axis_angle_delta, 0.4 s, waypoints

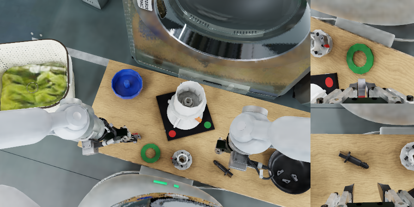R 327 -149 265, 0 -1 -100, -2 100 -1, 37. L 304 152 210, 15 -49 -86, -30 80 -51, 12. Camera 105 22 1264, 31 8 -95, 26 -97 0

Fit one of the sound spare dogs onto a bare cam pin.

right position: -1.1 13.0 4.1; rotation: 0.02 0.00 -1.00 22.1; gripper: 3.8
left position: 0.0 -5.7 1.8; rotation: -0.93 -0.07 -0.37 22.5; gripper: 0.5
